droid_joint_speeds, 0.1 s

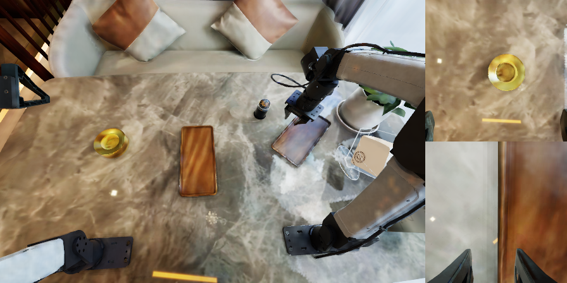R joints 0 113 83 -58 0 46, 374 -311 46, 4 1 -100, -72 -70 -3, 35. L joints 13 78 98 -84 6 10, 279 352 291, 44 -2 -90, 0 -100 2, 98. Camera 53 5 544, 44 -5 -90, -5 -100 3

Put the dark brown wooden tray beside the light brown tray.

[0.00, 0.02, -0.09, 0.11, 0.00, 0.00, 0.64, 0.00, 0.00, 0.00, 0.00, 0.00, 0.00, 0.00]
